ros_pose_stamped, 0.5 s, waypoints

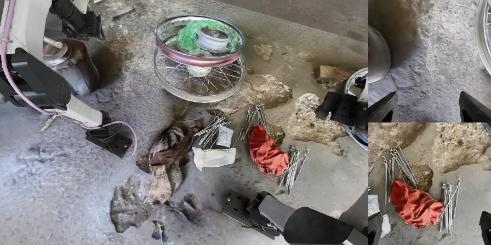R 284 -358 311, 46 0 -89, 0 -100 1, 90. L 253 443 296, 38 12 -92, 42 -91 6, 58. Camera -87 -87 714, 39 19 -90, 45 -89 0
right_pose: {position: {x: 0.2840, y: -0.3581, z: 0.3113}, orientation: {x: 0.971, y: 0.002, z: 0.237, w: 0.002}}
right_gripper: {position: 0.0896}
left_pose: {position: {x: 0.2535, y: 0.4432, z: 0.2959}, orientation: {x: -0.955, y: -0.216, z: -0.201, w: 0.015}}
left_gripper: {position: 0.0582}

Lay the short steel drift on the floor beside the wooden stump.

left_pose: {position: {x: 0.2349, y: 0.5827, z: 0.2875}, orientation: {x: -0.821, y: -0.542, z: -0.177, w: 0.026}}
left_gripper: {position: 0.0580}
